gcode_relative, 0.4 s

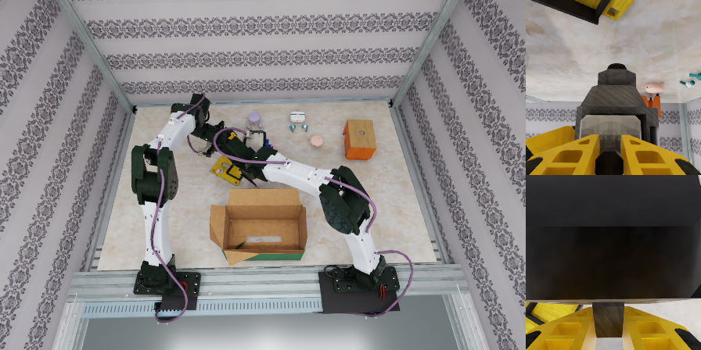R 387 30 127, 69 -4 -72, -5 -100 1, 15. L 433 92 131, -4 -77 -64, 100 -5 -1, 13. Camera -151 2 956, 49 0 -87, -2 -100 -1

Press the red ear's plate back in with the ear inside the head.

T1 G91 G1 X-3.3 Y14.2 Z2.6 A2.1 B0.1 C1.9 S0.0
T2 G91 G1 X-3.2 Y-13.2 Z3.9 A-1.5 B-0.4 C-1.7 S0.0
